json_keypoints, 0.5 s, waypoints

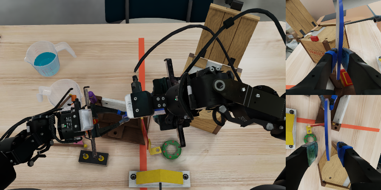R 246 -27 277, 22 38 -90, 94 15 29, 28. L 255 38 204, 18 -98 -4, -94 -16 -29, 5. Camera 1 2 865, 43 0 -90, 0 -100 0
{"right": {"points": [219.3, -72.1, 385.0, 223.3, -30.3, 270.0, 268.3, -23.2, 284.1]}, "left": {"points": [233.9, 156.1, 208.9, 243.5, 36.1, 200.6, 267.1, 40.1, 207.9]}}

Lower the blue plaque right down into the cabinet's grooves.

{"right": {"points": [225.5, -61.8, 360.4, 227.6, -19.0, 245.7, 273.4, -11.6, 259.6]}, "left": {"points": [233.9, 156.1, 209.0, 245.9, 36.5, 201.5, 264.8, 39.7, 207.3]}}
